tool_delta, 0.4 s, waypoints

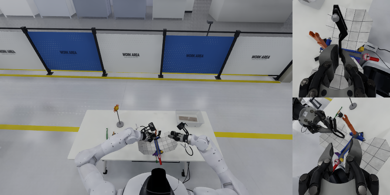R 195 973 543, -83 36 42, 55 46 69, 36. L 72 1023 551, 77 58 27, 37 -6 -93, 5. Camera 1323, 0 71 70, 100 0 0

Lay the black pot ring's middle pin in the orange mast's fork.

R499501501500500500501 L514484497469517457495
